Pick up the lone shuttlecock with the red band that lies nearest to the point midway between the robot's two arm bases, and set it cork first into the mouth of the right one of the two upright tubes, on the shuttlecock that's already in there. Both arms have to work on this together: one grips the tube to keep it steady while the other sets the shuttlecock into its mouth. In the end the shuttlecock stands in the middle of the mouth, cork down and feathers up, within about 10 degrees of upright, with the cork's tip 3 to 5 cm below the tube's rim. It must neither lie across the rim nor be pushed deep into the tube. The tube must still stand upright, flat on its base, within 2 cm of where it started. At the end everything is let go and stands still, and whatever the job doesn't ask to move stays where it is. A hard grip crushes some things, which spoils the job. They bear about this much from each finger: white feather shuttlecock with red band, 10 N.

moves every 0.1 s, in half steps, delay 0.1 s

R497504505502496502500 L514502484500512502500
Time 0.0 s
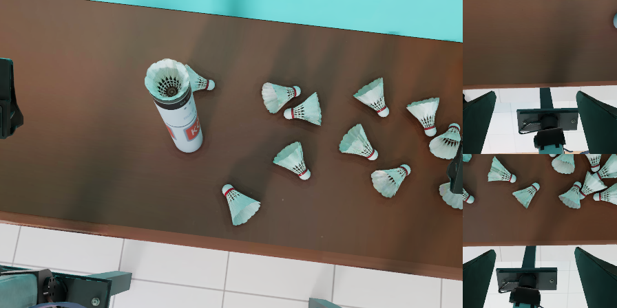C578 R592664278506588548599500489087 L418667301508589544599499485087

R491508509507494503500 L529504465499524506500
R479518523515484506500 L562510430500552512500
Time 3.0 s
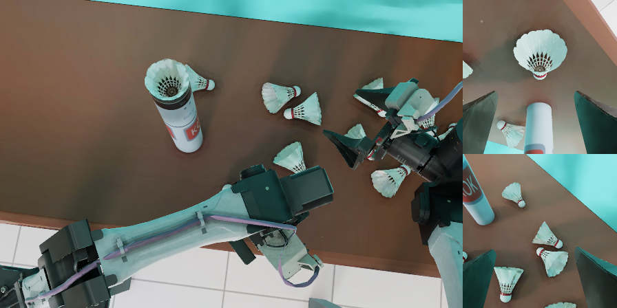C578 R550689307425517564565502576087 L512720271504600496420501439083

hold
hold
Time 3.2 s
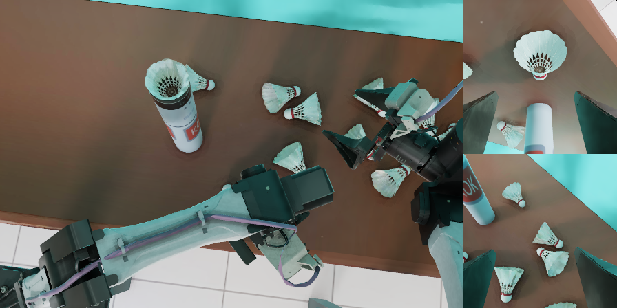C578 R550689307425517563565502576087 L512720271504600496420501439083

hold
L498508498
L498518498
L495544495500500500495
L491572491498500502495
L480586487497500507500
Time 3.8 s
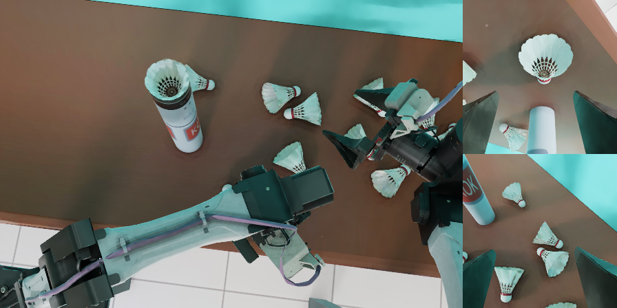C578 R550689307425517563565502576087 L513723271506600496420503439079

L482588487497500507500
L482574489497500507500
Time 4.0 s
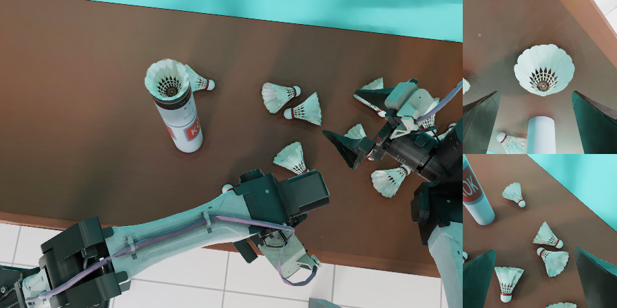C578 R550689307425517563565502576087 L513729271506600496420503440078

L482558489497498507500
L484536490499498506495
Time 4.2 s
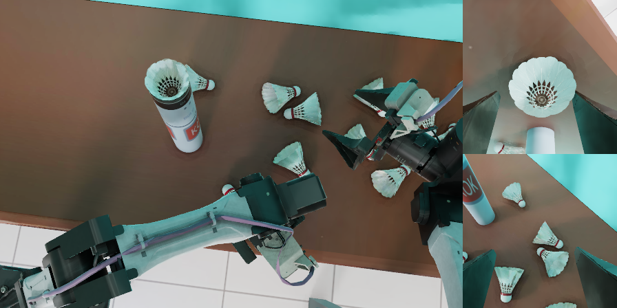C578 R550689307425517563565502576087 L513734270505600496420502440078

L487522492499498504495
L487518492499498504495
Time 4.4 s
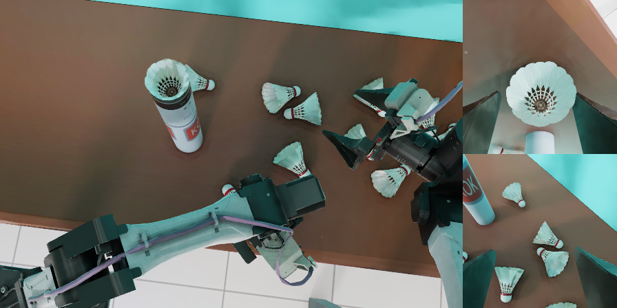C578 R550689307425517563565502576087 L513736270505600496420501440075

L485518494499498504495
L485518494499498504495
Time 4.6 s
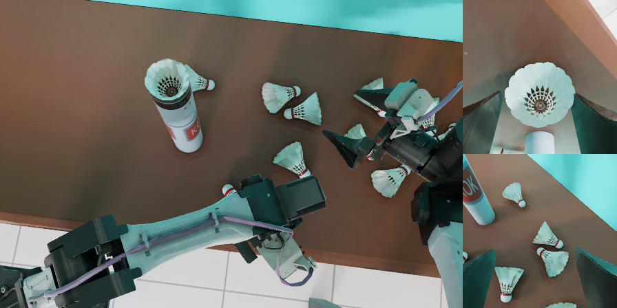C578 R550689307425517563565502576087 L513736270505600496420501440071

L485518494499498504495
L489512496501498504495
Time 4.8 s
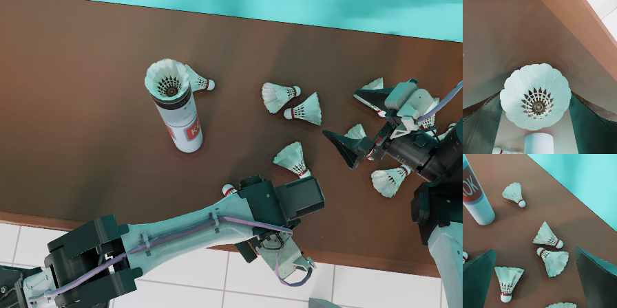C578 R550689307425517563565502576087 L512737270504600496420501440068

L493506497500498502495
L498502498500498500495
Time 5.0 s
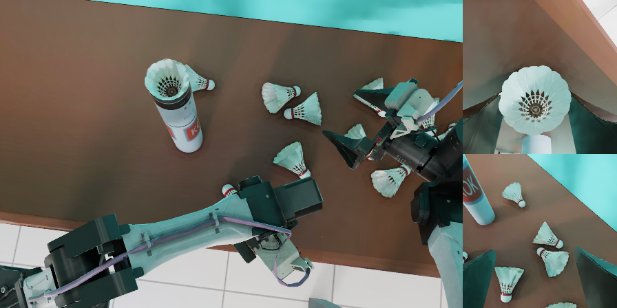C578 R550689307425517563565502576087 L511737269503600495420500440065

L498502498500500500495
L498502498500500500495
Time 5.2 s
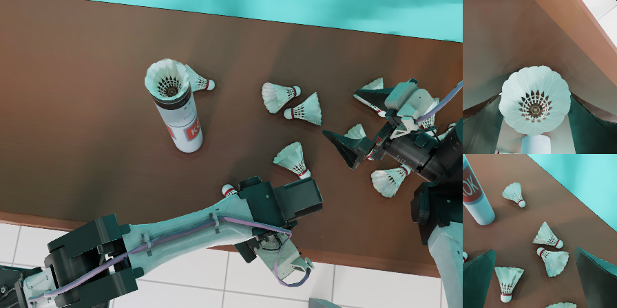C578 R550689307425517563565502576087 L511737269503600495420500439064

L498502498500500500508
hold
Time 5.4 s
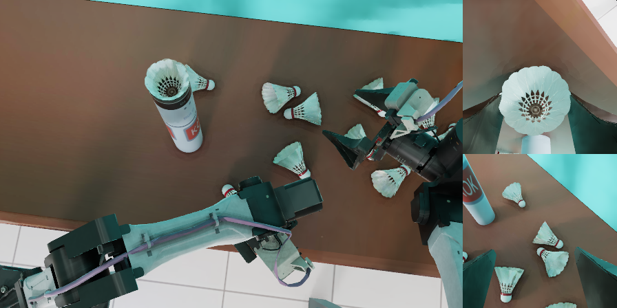C578 R550689307425517563565502576087 L511738269503600495420500439064

hold
hold
